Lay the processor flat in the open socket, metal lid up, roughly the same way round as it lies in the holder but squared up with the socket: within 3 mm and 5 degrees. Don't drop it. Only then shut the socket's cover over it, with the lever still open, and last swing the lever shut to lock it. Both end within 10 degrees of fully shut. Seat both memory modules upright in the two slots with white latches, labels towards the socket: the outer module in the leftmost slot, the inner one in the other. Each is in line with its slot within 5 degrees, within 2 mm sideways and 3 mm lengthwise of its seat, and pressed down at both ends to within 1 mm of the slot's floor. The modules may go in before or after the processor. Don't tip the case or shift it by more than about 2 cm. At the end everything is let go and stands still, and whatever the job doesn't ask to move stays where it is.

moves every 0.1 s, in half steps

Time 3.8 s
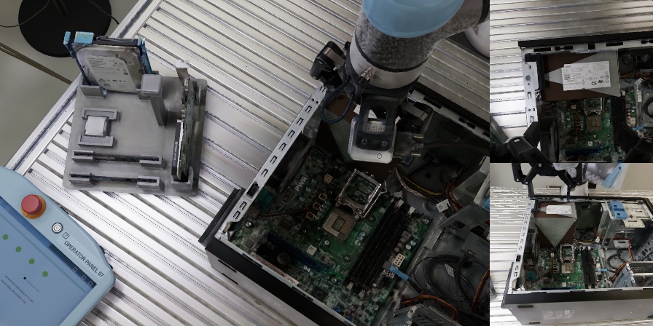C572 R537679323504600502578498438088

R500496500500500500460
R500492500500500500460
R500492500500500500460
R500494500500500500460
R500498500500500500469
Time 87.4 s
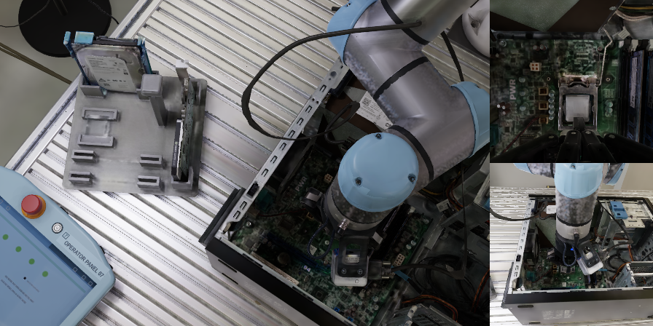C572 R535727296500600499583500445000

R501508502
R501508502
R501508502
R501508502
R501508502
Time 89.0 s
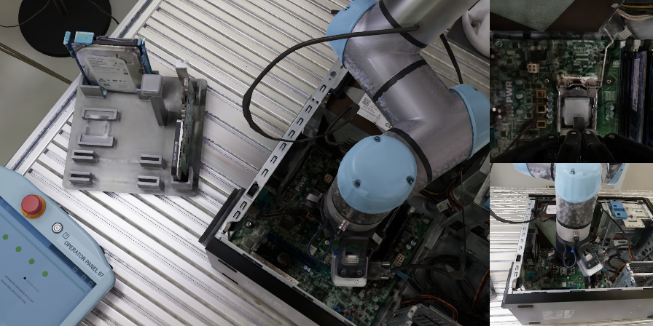C572 R535728296500600500583499445000

R500470500500500500522
R499468498500500500522
R499480498500500500508
R497490500
R497496500
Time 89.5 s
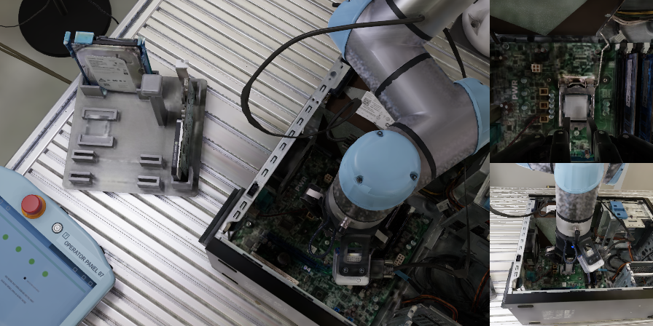C572 R535724296501600500583499445023

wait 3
R513500508507500502500
R546504528524504505500
R583506553544506512500
R597500572556506518500
R585490571553502523500
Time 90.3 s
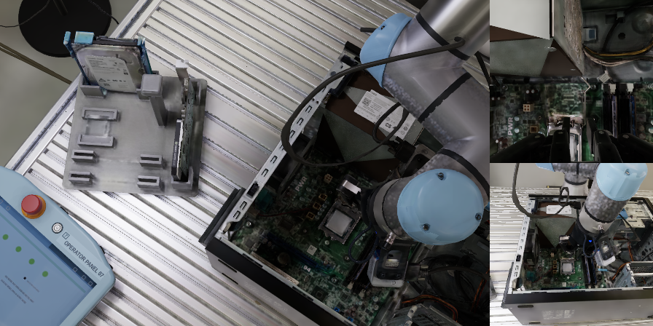C572 R546725303495598522581517444023

R556486553537502519500
R527492525516500511500
R508498507
hold
hold
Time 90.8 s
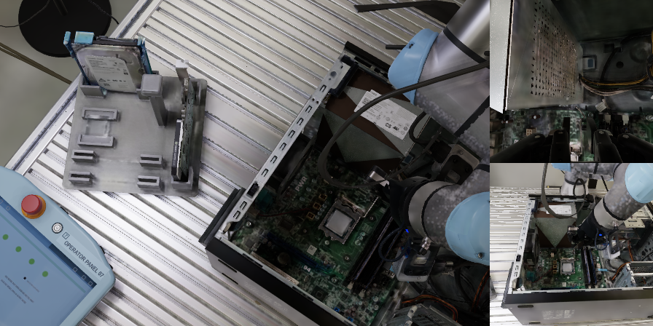C572 R553723310487592536579532448023

hold
R498510504
R496526511
R495534514
R498524511
R501510504
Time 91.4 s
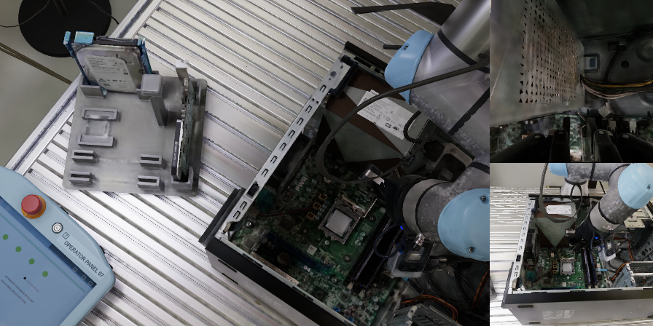C572 R552727312487592536579532448023

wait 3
R498500501
R497498500502498499500
R496492498502492499500
R495486494500486500500
R494480489497482500500
R492478486492480499500
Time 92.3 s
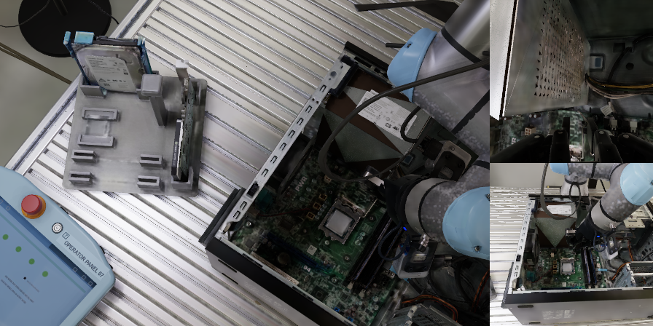C572 R551725311485593535584531454023

R491480484490480497500
R491480484488480497500
R489482483488480494500
R489482483487480492500
R488486481487484492500
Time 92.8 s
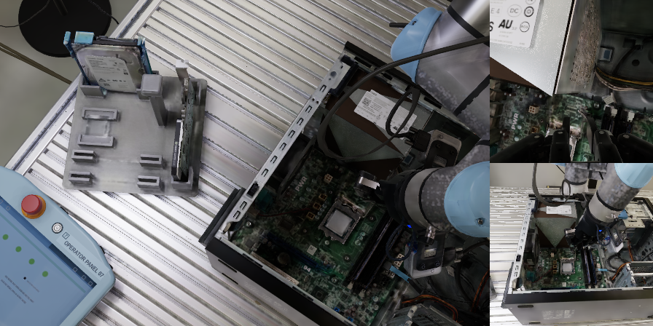C572 R550722307484596523591523466023

R488486481487486492500
R490492487491492494500
R490494487492492493500
R489494486491494492500
R489492486491492492500
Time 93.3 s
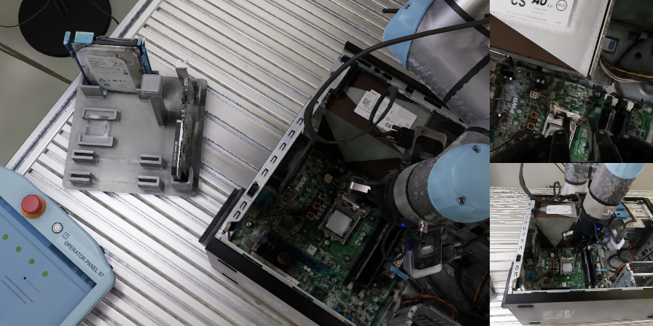C572 R548720304489598515595515471023

R490494487491494492500
R490494487492496493500
R490496487491496492500
R493496490494498495500
R494498492495498494500
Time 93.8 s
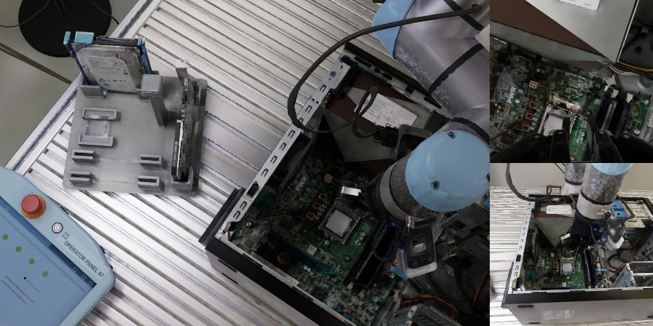C572 R546720301494599509596508473023

R491498492496498495500
R493500490495498494500
R491500492496498495500
R492500493496500495500
R494500495
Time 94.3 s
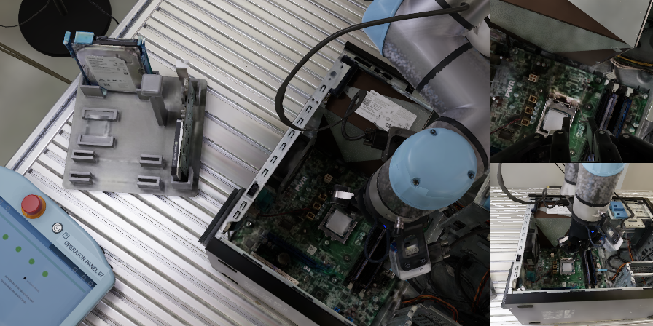C572 R545720300499600506597503474023

R495500496496500498500
R495500496
R494500495
R495500496
R494500495499500498500
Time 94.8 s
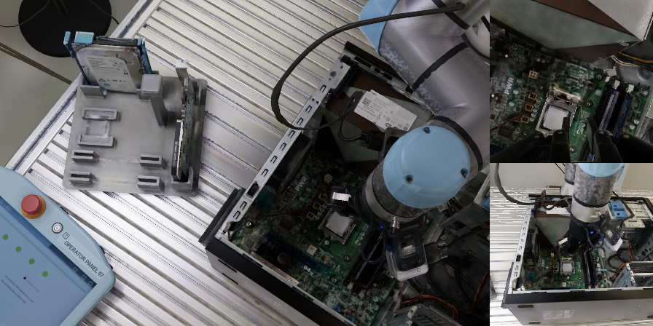C572 R545720299500600504597501475023

R494500495
R494500495
R494500495
R495498496
R498498497
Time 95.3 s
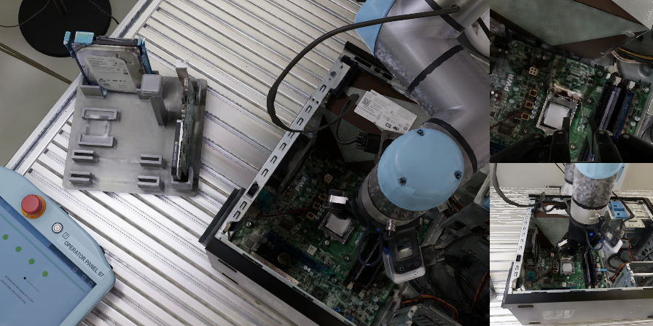C572 R544720298501600504597500475023

R500498497
R502498496
R502498496
hold
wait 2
R502498503500506497500
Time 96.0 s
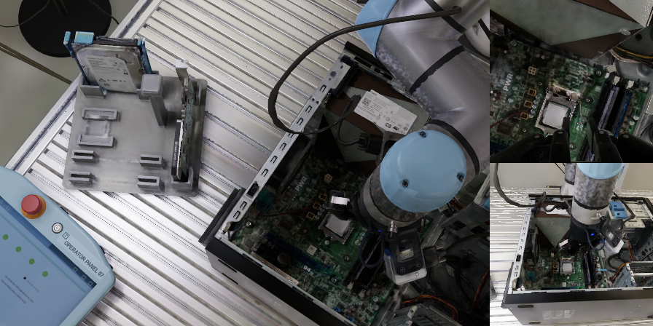C572 R545720297500600504597501474023

R512498519506520495500
R525496536511536492500
R532494549518546491500
R532492546518546491500
R524494535514534495500
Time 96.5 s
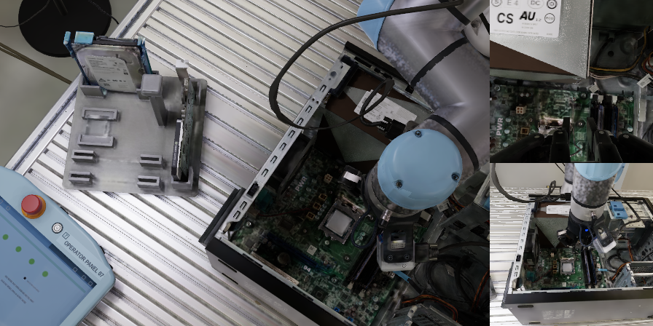C572 R550719305509599513586499449023

R511494517506516498500
R502498506
hold
hold
hold
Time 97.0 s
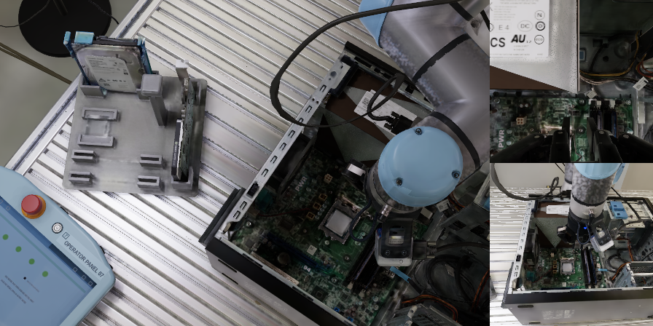C572 R551719307510599514584500445023

R500502500500500500477
R500500500500500500477
R500500500500500500478
R501500502500500500495
hold
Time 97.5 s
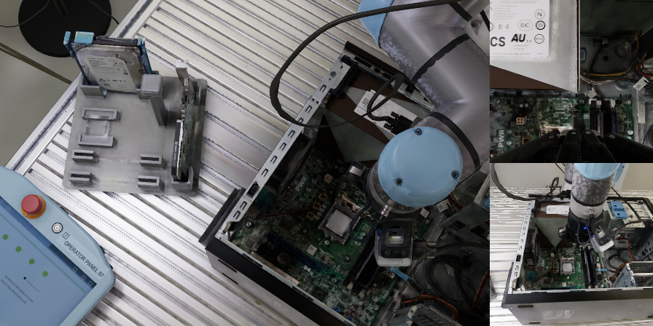C572 R551719307510599514584500445000

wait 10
R494498492498500501500
R491498484497500502500
R486498478495500504500
R487500477495500504500
R486502475494500505500
R487504477494500505500
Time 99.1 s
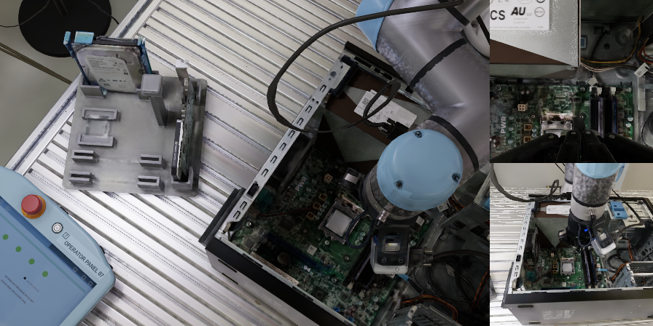C572 R548718302506599510584500445000

R487508477492500503500
R490512480494500502500
R490514480494500502500
R489516483495500504500
R493512488
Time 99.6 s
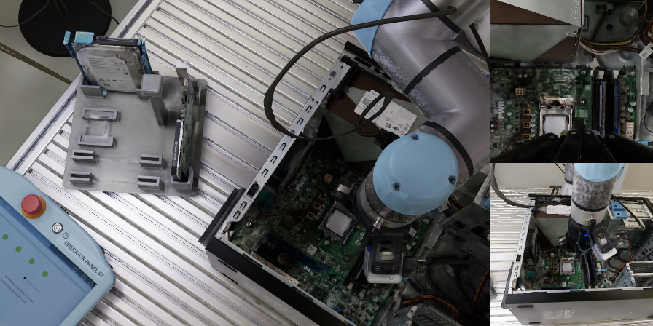C572 R545721298503600505584500445000

R496514491
R496512491498500501500
R493514488497500502500
R496512488494500502500
R498514491
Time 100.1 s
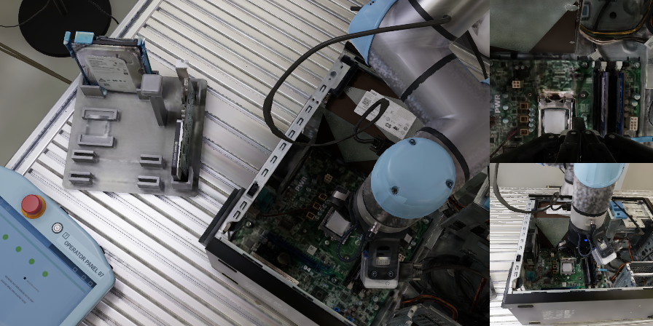C572 R544723296502600503584500445000

R498514494496500501500
R496514495
R499512496
R499512496498500501500
R499510496
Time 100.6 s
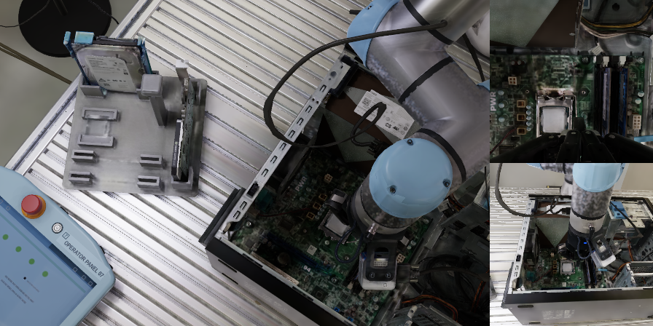C572 R543725295501600501584500445000

R500510497
R500508497
R500508497498502501500
R500508497
R503508498
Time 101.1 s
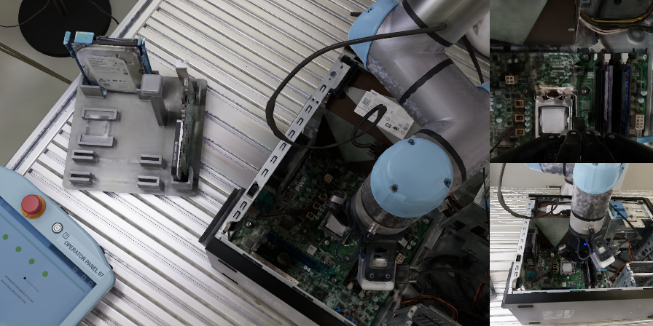C572 R543727295500600500583500445000

R500508497
R502506499
R500506497
R500506497
R500506497
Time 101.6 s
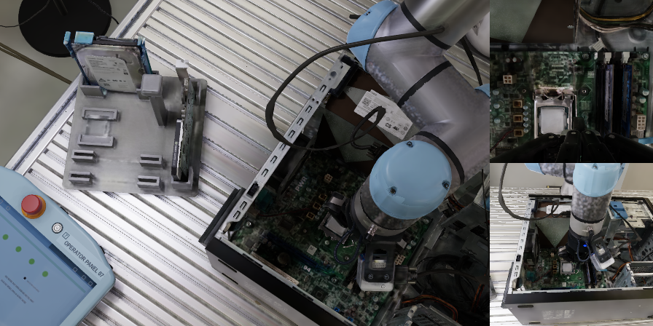C572 R543728295500600500583500445000

R500506497
R500506497
R502506496
R503506498
R502506496
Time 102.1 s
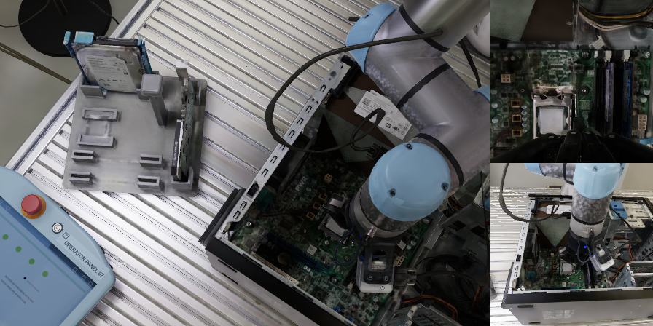C572 R543729294500600500583500445000

R500504497
hold
hold
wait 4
R499490498
R494460495
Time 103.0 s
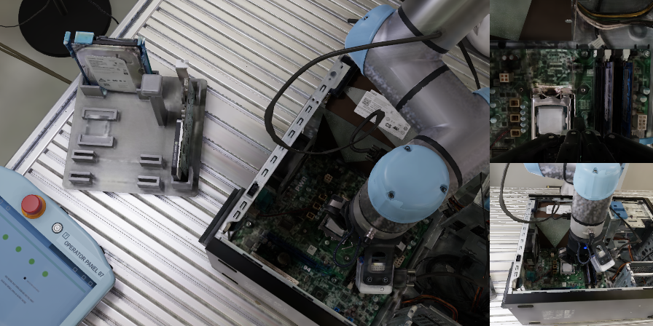C572 R543728294500600500583500445000

R486414491
R483370488
R490344493
R498334501
R509342508
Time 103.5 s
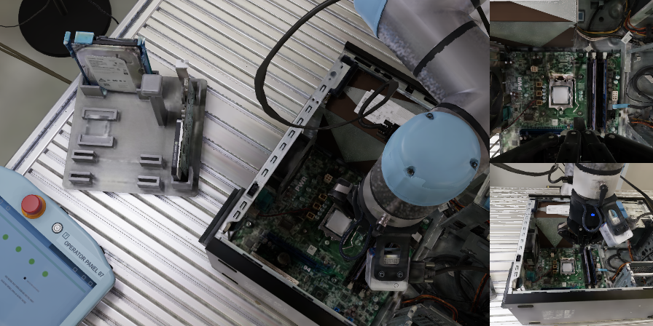C572 R541698292500600500583500445000

R513366510
R513410510
R506458505
R501488502
hold
